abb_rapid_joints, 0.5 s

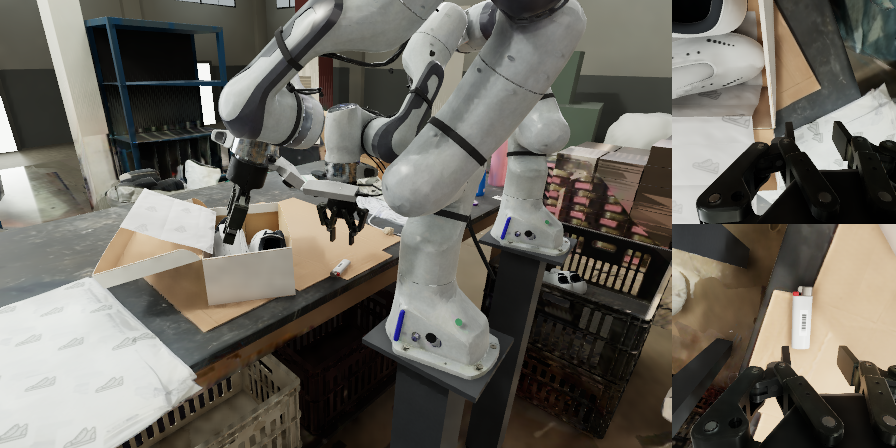R joints 35 23 22 -121 -13 142 140, 307 183 86, -3 1 -100, 97 25 -3, 50. L joints 0 -29 31 -164 48 148 -64, 353 501 198, 20 28 -94, -80 59 0, 42. Camera -290 937 540, 58 -71 -39, -77 -64 1
T_ROB_R: MoveAbsJ [35.3,23.4,22.5,-121.0,-12.6,142.1,140.5], vmax, fine, tool0;
T_ROB_R: g_MoveTo 50.1;
T_ROB_L: MoveAbsJ [0.2,-29.4,30.5,-164.0,47.9,148.2,-64.4], vmax, fine, tool0;
T_ROB_L: g_MoveTo 42.2;

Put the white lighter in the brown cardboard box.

T_ROB_R: MoveAbsJ [38.6,25.2,21.5,-118.5,-15.6,141.5,143.6], vmax, fine, tool0;
T_ROB_R: g_MoveTo 49.6;
T_ROB_L: g_MoveTo 41.6;
